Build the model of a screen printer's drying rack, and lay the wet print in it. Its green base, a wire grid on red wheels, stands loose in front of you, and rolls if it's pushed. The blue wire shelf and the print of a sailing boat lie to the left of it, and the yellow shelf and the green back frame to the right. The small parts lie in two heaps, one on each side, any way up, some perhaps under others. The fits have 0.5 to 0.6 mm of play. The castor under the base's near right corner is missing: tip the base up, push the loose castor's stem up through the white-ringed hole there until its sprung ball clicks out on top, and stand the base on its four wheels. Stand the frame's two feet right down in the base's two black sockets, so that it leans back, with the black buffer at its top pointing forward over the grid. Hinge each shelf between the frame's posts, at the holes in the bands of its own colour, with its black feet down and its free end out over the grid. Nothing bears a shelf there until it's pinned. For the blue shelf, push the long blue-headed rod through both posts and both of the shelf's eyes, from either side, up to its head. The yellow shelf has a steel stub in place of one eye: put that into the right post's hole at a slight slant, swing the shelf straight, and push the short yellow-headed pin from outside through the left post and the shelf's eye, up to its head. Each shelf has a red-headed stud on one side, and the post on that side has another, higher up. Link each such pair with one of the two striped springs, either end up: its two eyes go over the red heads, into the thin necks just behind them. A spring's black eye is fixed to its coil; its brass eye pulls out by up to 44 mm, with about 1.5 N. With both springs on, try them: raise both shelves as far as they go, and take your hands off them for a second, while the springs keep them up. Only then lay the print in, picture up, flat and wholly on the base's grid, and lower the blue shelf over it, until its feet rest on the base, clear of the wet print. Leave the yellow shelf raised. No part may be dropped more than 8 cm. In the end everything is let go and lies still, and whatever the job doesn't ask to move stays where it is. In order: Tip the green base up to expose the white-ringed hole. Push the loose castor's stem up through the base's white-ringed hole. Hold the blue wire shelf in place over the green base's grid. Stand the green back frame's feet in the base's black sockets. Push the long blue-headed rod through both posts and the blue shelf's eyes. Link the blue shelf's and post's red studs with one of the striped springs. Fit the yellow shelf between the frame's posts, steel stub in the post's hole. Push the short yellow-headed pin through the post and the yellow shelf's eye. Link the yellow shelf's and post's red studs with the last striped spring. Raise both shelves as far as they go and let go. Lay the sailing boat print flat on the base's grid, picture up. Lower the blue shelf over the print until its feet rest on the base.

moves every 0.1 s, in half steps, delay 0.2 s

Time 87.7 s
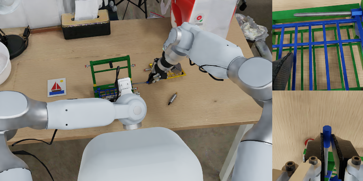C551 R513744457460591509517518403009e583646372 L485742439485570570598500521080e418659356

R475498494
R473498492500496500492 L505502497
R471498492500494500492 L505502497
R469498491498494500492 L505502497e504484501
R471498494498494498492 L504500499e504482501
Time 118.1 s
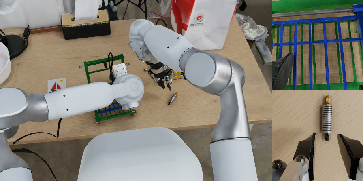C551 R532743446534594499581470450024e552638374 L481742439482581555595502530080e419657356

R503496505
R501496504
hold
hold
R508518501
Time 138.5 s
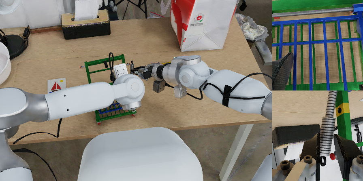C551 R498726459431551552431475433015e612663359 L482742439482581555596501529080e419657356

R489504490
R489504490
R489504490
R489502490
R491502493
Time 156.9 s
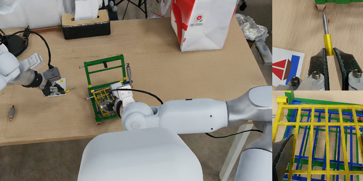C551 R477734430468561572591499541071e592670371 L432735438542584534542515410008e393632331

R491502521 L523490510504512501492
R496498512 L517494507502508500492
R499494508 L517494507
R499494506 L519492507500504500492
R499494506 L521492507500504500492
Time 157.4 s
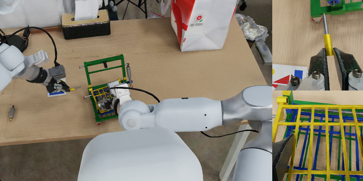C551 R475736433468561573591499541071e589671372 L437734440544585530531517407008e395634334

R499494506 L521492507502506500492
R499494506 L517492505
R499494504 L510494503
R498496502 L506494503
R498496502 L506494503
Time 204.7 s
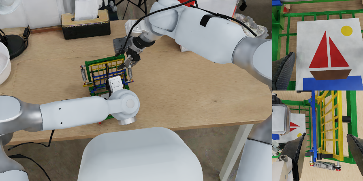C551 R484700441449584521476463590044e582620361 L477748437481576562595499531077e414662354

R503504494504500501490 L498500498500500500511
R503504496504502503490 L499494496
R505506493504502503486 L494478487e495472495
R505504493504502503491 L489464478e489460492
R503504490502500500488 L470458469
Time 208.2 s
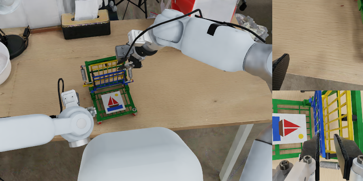C551 R485702438447581527480458588016e588620358 L446731409480576562595499531088e385641327

R496564516500498500500
R497560510502498500500
R501544496512498504500
R505536481519498505500e546522493
R510532463525496506500e563524483
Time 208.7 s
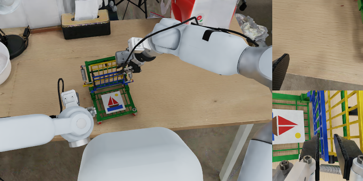C551 R484712442446579530481454587016e588624361 L446731409480576562595499531088e385641327

R507528455529494508500
R506532446529494508500
R510538447529494506500
R509544451529494506500
R511546455527496506500
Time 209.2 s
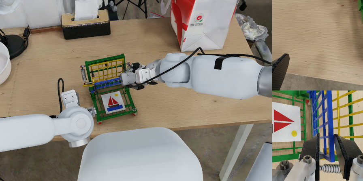C551 R486718436441565548482431570016e600630358 L446731409480576562595499531088e385641327

R511552457528496504500
R508552461530496504500
R507558465528496504500e514564514
R507560469528496504500e509572520
R506560475528498504500
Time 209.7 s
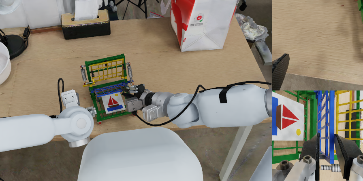C551 R488726429436544563484412545016e606639358 L446731409480576562595499531088e385641327

R504562476526498504500
R501558480522498503500
R504552488520500503500
R501542492516500500500
R501536494512500500500
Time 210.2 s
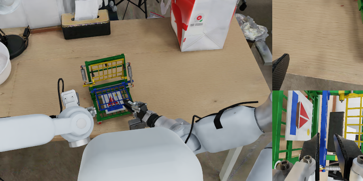C551 R489736425433525570488403523016e606653362 L446731409480576562595499531088e385641327

R499522492508498501500
R502518488504498501500
R508508473
R512502459
R515490442
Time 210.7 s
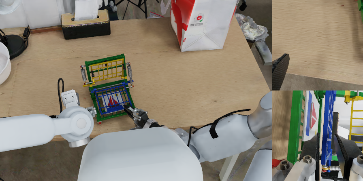C551 R490742423433516572489401512016e604661364 L446731409480576562595499531088e385641327

R516482438
R514482448
R510484459
R509484465
R507486469
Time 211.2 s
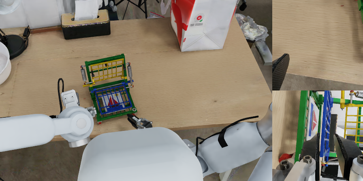C551 R494739411433517572489401512016e608660361 L446731409480576562595499531088e385641327

R506490475e500488498
R505490481e496486501
R502492484
R502494484
R504494486
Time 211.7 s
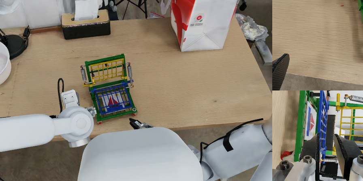C551 R496736405433516572489401512016e610658359 L446731409480576562595499531088e385641327

R502494486
R502494488
R501496492e491492505
Re491492507
R496500497
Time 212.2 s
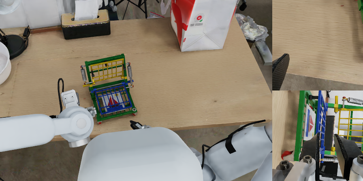C551 R497735402433517572489401512016e611657358 L446731409480576562595499531088e385641327

R496500497
R496500497
hold
hold
hold
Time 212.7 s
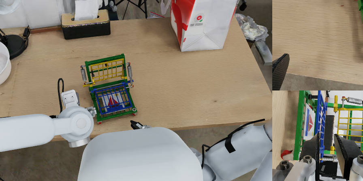C551 R497735401433516572489401512016e611656359 L446731409480576562595499531088e385641327

hold
hold
hold
hold
hold
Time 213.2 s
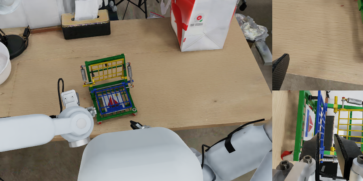C551 R497735401433516572489401512016e610656359 L446731409480576562595499531088e385641327

hold
hold
hold
hold
hold
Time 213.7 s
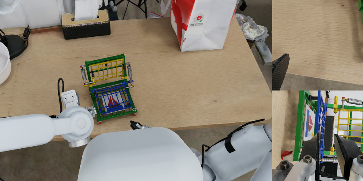C551 R497735401433516572489401512016e610656359 L446731409480576562595499531088e385641327

done
